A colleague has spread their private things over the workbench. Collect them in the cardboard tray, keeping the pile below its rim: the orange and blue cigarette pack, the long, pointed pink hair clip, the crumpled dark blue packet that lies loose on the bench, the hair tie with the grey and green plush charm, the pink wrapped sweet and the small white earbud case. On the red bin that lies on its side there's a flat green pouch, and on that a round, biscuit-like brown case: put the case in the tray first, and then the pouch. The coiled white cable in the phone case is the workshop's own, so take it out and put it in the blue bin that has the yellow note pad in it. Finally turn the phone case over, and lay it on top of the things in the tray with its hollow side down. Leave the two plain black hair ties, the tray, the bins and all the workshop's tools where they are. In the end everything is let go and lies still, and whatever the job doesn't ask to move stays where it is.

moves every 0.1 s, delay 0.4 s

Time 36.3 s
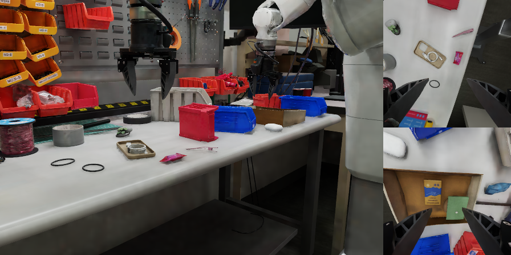C512 R570535578498598518424487563063e623425519 L473520439500600500585500448082e524431380

R455475550519477507500e494511509
R453475541518475507500e494512510
R455476532517474506500e495513510
R458481521514474504500e494514510
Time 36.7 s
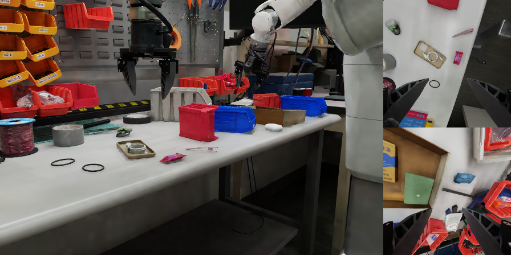C512 R558530600484591539414467540063e621428522 L473520439500600500585500448082e524431380

R462486511512473502500e494514510
R468492502510473500500e495514510
R476499494508474498500e496514509
R482505489505476497500e496514509
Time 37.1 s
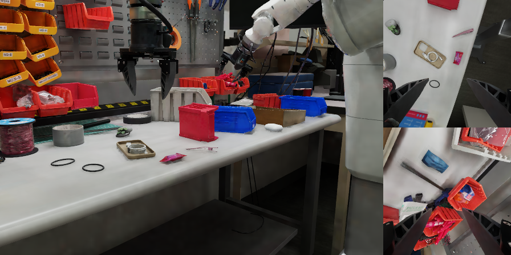C512 R536518618455573551412453490063e619434526 L473520439500600500585500448082e524431380

R489510484502478496500e496514508
R496513483500479495500e496514508
R503516483499482494500e497513507
R510518485498485493500e498512506
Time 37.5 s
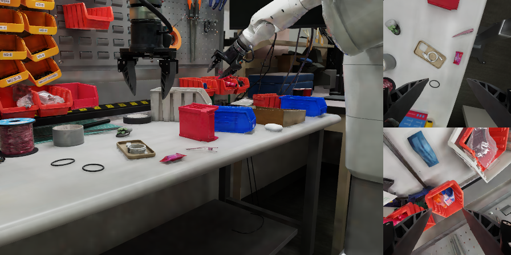C512 R523515618437568539424458450063e617439530 L473520439500600500585500448082e524431380

R513517485497487493500e498511506
R514515488496490494500e498510505
R514514491496493494500e498509504
R513512493497495495500e499507503
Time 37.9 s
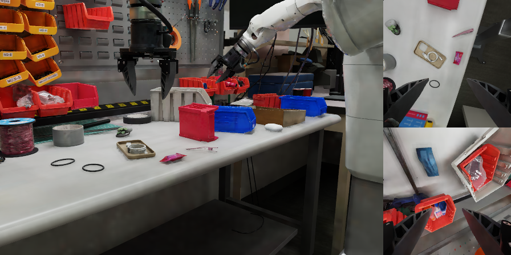C512 R522521610434573519439463430063e615444533 L473520439500600500585500448082e524431380

R509508495498496496500e500505502
R506505498499498498500e500503502
R502501500e501501501
R501501500
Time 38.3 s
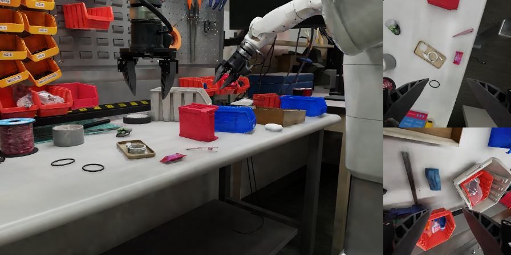C512 R527527604440579506446464424063e614448534 L473520439500600500585500448082e524431380

hold
hold
hold
R501515500501500498500
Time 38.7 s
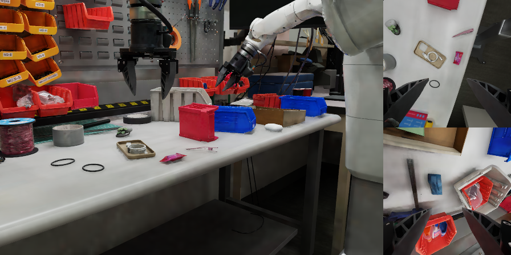C512 R529528603441581503447465423063e614449535 L473520439500600500585500448082e524431380

R501530500502500497500
R501531498501500497500
R500531498501501498500
R499533499502501498500
R500530496
R499527497
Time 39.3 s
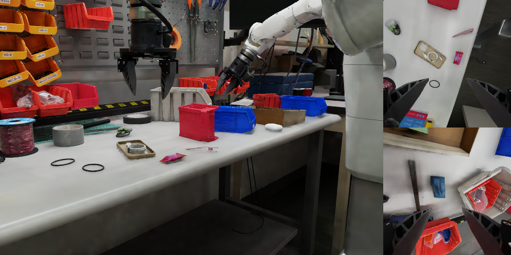C512 R529535604443582505446468422063e613451535 L473520439500600500585500448082e524431380

R498527499
R499524499
R499516499
R499506500500500500460
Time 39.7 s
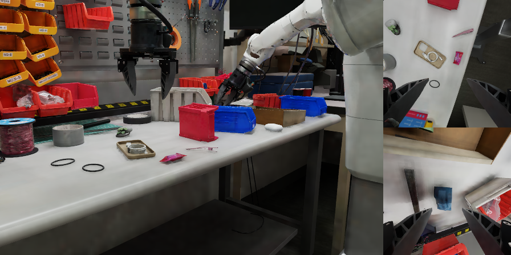C512 R530547604445583507445470422063e611455536 L473520439500600500585500448082e524431380

R499502500500500500460
R499499500501500500463
R499500500500500500481
R498499499500500500480
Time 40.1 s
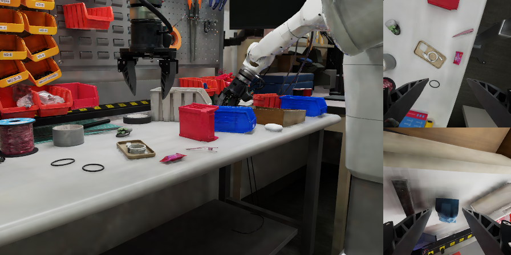C512 R530555603446584507445470422057e610459537 L473520439500600500585500448082e524431380

R498499500500500500480
R498492499
R499485500
R500473500
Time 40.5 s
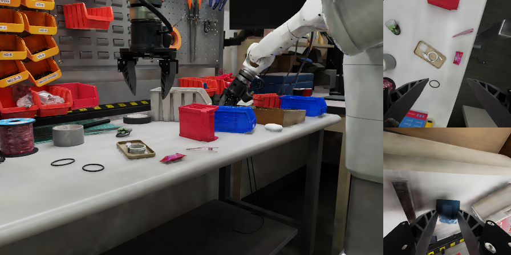C512 R530555603446584507444471422033e610459537 L473520439500600500585500448082e524431380

R501466500
R500476501
R500492501
R503502501
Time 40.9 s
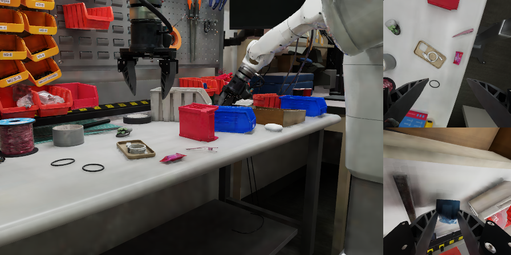C512 R529552603446584507444470422033e610458537 L473520439500600500585500448082e524431380

R502502501
R502501501
R502501501
hold
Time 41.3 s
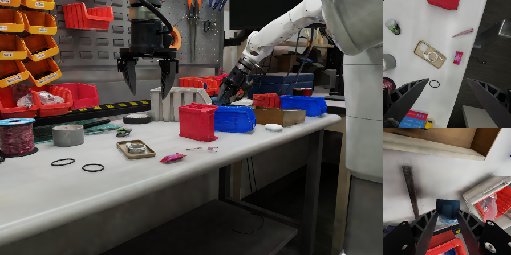C512 R529544603445583507445470422033e611453536 L473520439500600500585500448082e524431380

hold
hold
R505485494500501499490
R510470489500503498490
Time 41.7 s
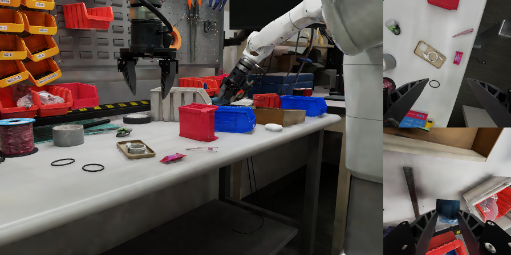C512 R529544603446584507444471422033e612452535 L473520439500600500585500448082e524431380

R516473482500503499490
R521489475499502498490
R522500475498502498490
R520498476499502499490
R523498474500503498490
R521498476500503498490
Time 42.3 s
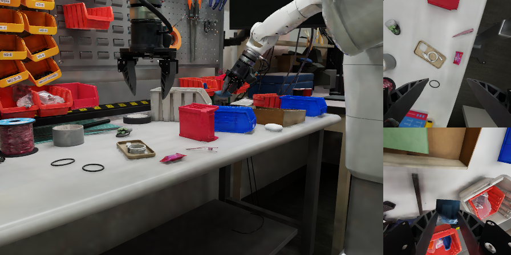C512 R534536598448585509441473424033e617443532 L473520439500600500585500448082e524431380

R521498475499502499490
R523499473499502499490
R521499476499502499490
R518509479500503498490
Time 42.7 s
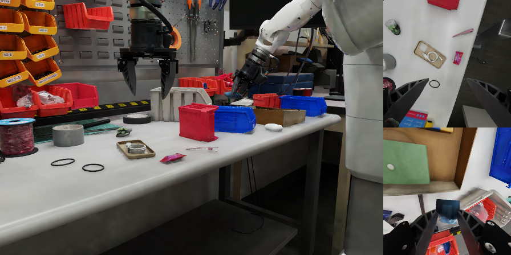C512 R542536590451587510438474426033e624434528 L473520439500600500585500448082e524431380

R518519480500503498490
R513516484
R506520493
R500528500
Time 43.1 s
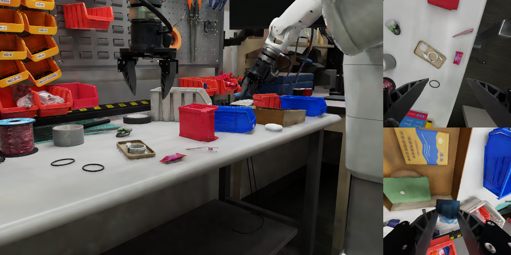C512 R552536580453588512435475428033e631427522 L473520439500600500585500448082e524431380

R501529497
R500519497
R499508498500500500514
R499503499500500500509
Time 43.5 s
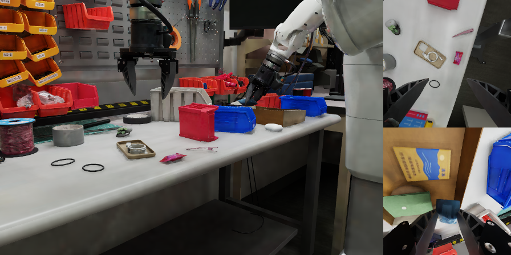C512 R555542576454588513433476430033e632426522 L473520439500600500585500448082e524431380

R498500499500500500506
R498500499
hold
hold
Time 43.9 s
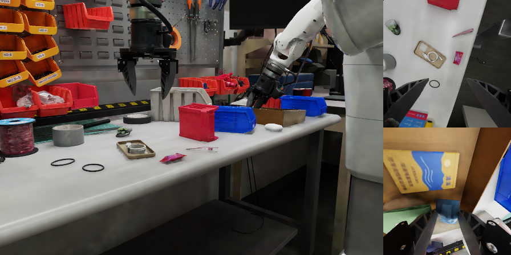C512 R556551575455589512433476430035e630430525 L473520439500600500585500448082e524431380

R500492501
R502485502
R502475504
R502470504
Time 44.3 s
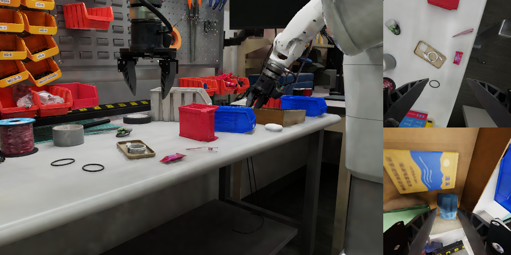C512 R556551575455589512433476430042e630429525 L473520439500600500585500448082e524431380

R501464504501500500522
R500462503500501501522
R499476503500501501513
R500491503
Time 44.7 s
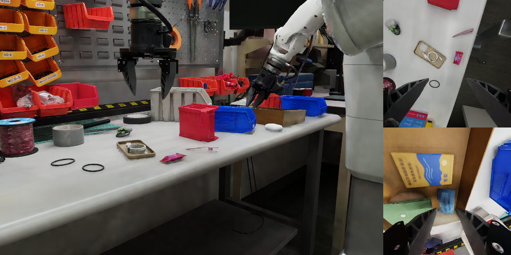C512 R557544575456589512433476430042e632427522 L473520439500600500585500448082e524431380

hold
hold
hold
R499499498e500499498
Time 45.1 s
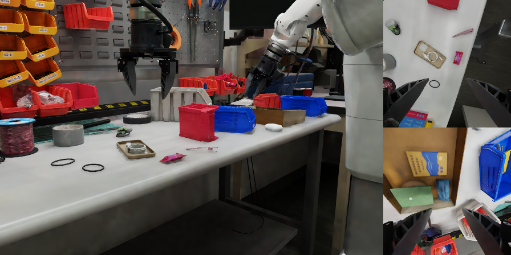C512 R556533576455589512433476430063e635423518 L473520439500600500585500448082e524431380

R495498490499502500500e500496495
R492497479498505499500e499493490
R490496466497506498500e499490486
R493498456496506496500e499488483
R499501448495506493500e499488480
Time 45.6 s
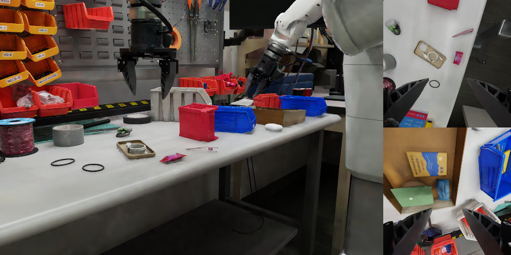C512 R556533575456589512432475431063e635422517 L473520439500600500585500448082e524431380

R508504442494506491500e499487478
R517507438494506489500e499488477
R525509439494506487500e500489478
R529509443495504486500e500491480
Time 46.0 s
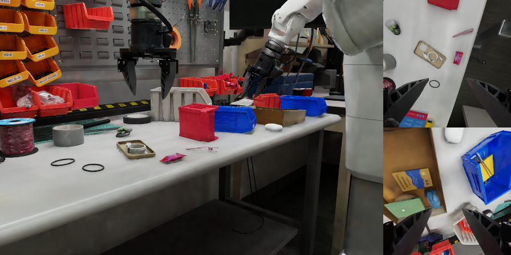C512 R554532562461591512424475440063e634418512 L473520439500600500585500448082e524431380

R530507452496503487500e500493483
R526506463496502490500e500495486
R516503478498501494500e500497491
R507501491e500499497
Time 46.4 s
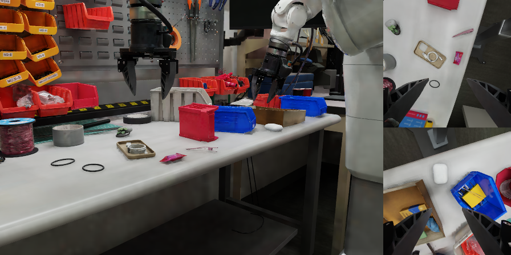C512 R561535541475597507415482450063e634414504 L473520439500600500585500448082e524431380

R501500498
hold
hold
hold
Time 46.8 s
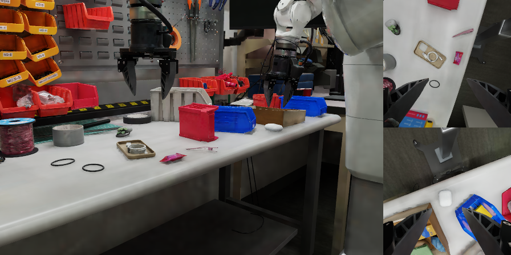C512 R571537526490599503411492454063e634412498 L473520439500600500585500448082e524431380

R500510500506496498500
R499520501512492496500
R500527498513490494500
R501529499513491493500
R501532498507494495500
R501534497502497498500
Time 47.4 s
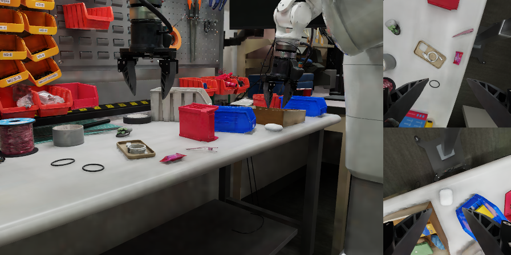C512 R571538527491599507412495453063e633412497 L473520439500600500585500448082e524431380

R502526499
R504518499
R502509500500500499466
R502503500500500499466
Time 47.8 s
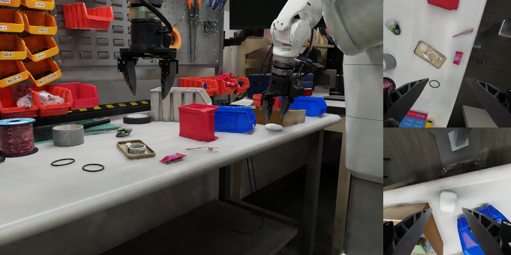C512 R570549527496597523418510443063e618413495 L473520439500600500585500448082e524431380

R500500501500500500479
R500500501500500500487
R500500501500500500487
R500500501500500500487
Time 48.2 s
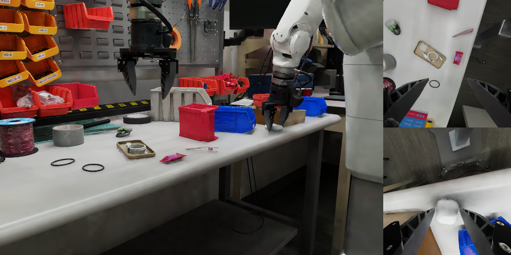C512 R570557526496597523419511443048e612417498 L473520439500600500585500448082e524431380

R500493500
R500486500
R499473501
R499465500
R497477500
R496492500
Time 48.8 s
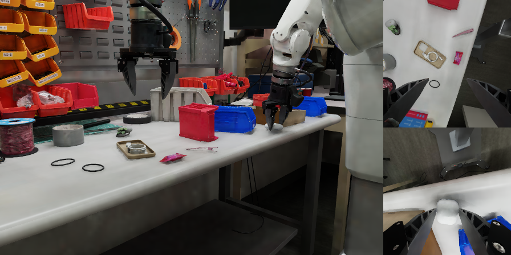C512 R571555527497597523419511443044e614416497 L473520439500600500585500448082e524431380

R499499499
hold
hold
R500487501499508501490
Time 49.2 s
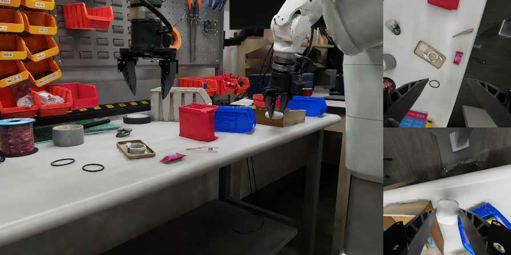C512 R570546527497597523419511443044e621412493 L473520439500600500585500448082e524431380

R501475503498515502490
R500471512498517504490
R503474518498518503490
R506482524499519503490
R507489529499519503490
R510498531498519502490
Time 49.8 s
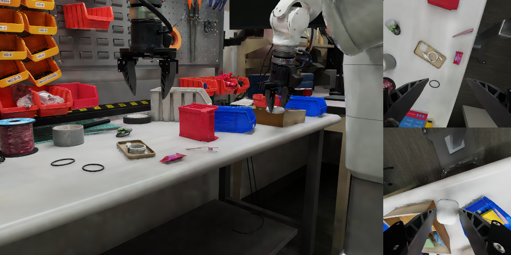C512 R571541527498598521413509452044e624411491 L473520439500600500585500448082e524431380

R510503531498519502490
R511506530498519501490
R510507530499519501490
R510507530499519501490
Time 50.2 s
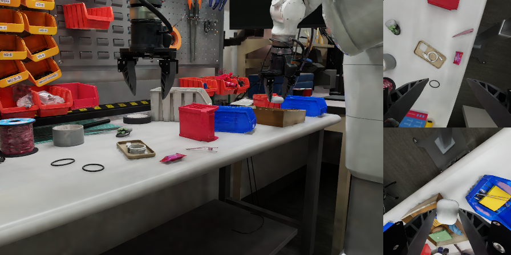C512 R573534536500598519402504479044e627411492 L473520439500600500585500448082e524431380

R511507530498519501490
R511507530499519501490
R511508530499519500490
R511508530499518500490
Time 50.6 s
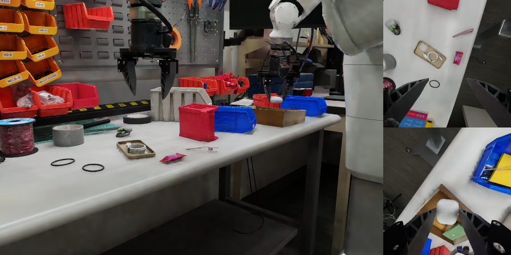C512 R577536548502599516400501506044e625413498 L473520439500600500585500448082e524431380

R511508531499519501490
R511507530499519500490
R511507530499519500490
R510511529500518500490
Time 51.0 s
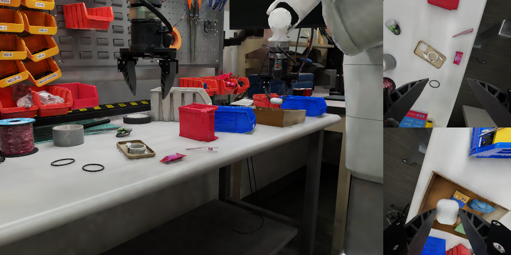C512 R581538560505599513406500533044e622417505 L473520439500600500585500448082e524431380

R511514529500518500490
R509524522500512500490
R507532517500506499490
R504523506
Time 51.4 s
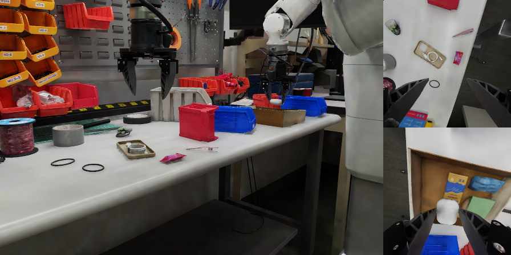C512 R585541571507599510418500557044e620422513 L473520439500600500585500448082e524431380

R502514502
R499512501
R500509500500500500514
R500504499500500500509
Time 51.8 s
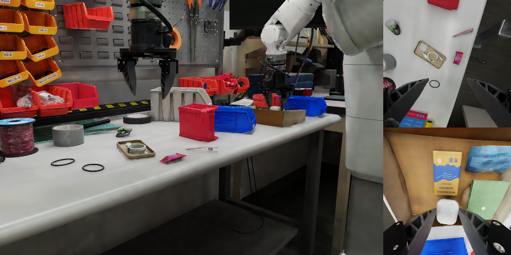C512 R588550579509599509427500568044e617429520 L473520439500600500585500448082e524431380

R500501500500500500506
hold
hold
hold
